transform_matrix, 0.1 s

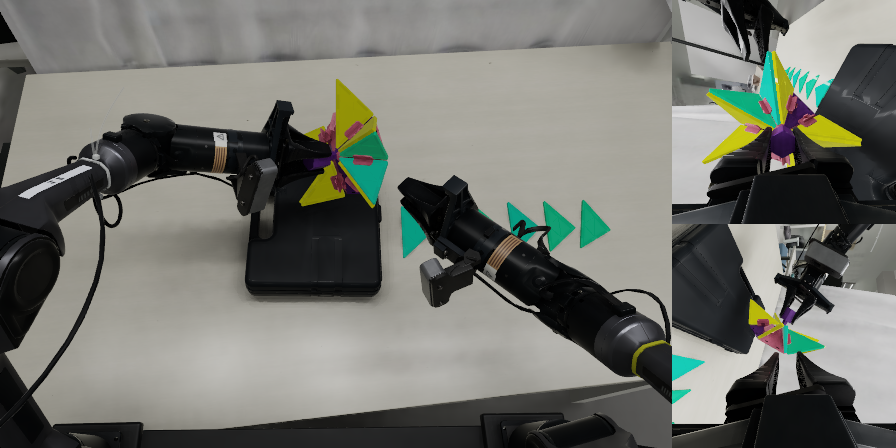R 300 -126 226, 73 64 -24, 11 24 97, 22. L 377 -7 194, 15 -93 -35, -25 31 -92, 26. Camera -4 2 762, 44 -5 -90, -3 -100 4
right matrix: -0.675 0.111 0.729 0.300 0.730 0.237 0.641 -0.126 -0.101 0.965 -0.241 0.226; gripper: 0.022
left matrix: -0.957 -0.249 0.151 0.377 -0.225 0.306 -0.925 -0.007 0.184 -0.919 -0.349 0.194; gripper: 0.026

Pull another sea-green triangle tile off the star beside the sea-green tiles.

right matrix: -0.684 0.120 0.720 0.306 0.723 0.243 0.647 -0.119 -0.097 0.963 -0.253 0.223
left matrix: -0.957 -0.249 0.152 0.377 -0.227 0.306 -0.925 -0.007 0.184 -0.919 -0.349 0.194; gripper: 0.000
